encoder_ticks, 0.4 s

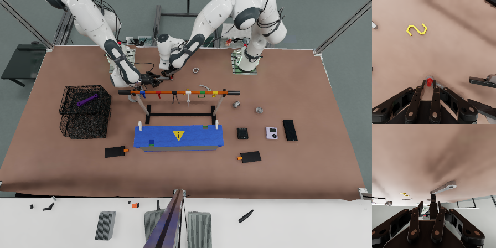R joints 14 14 21 -154 84 127 15, 189 -171 72, -42 73 -53, -87 -49 0, 46. L joints -58 40 -22 -104 24 138 -126, 136 -98 27, 4 4 -100, 51 -86 -1, 24. Camera 868 27 1050, -31 0 -95, -1 100 0
2205,2205,2284,296,2999,3489,2223,46,1391,2502,1801,862,2321,3618,614,24

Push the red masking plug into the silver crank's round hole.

2205,2205,2284,296,2999,3489,2223,46,1411,2443,1781,845,2288,3577,638,34
